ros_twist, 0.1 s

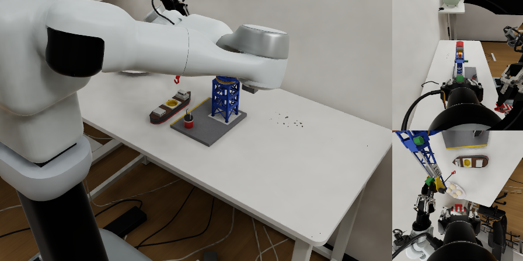R 484 115 278, 44 75 -50, -87 22 -43, 60. L 617 31 251, 1 -59 -81, -100 -1 0, 28. Camera -436 -816 919, 62 49 -61, 62 -79 0

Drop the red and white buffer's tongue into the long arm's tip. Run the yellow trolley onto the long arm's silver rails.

right_twist: {linear: {x: 0.000, y: 0.000, z: 0.000}, angular: {x: 0.00, y: 0.00, z: 0.00}}
right_gripper: {position: 0.019}
left_twist: {linear: {x: 0.002, y: -0.103, z: 0.000}, angular: {x: 0.00, y: 0.00, z: 0.00}}
left_gripper: {position: 0.024}
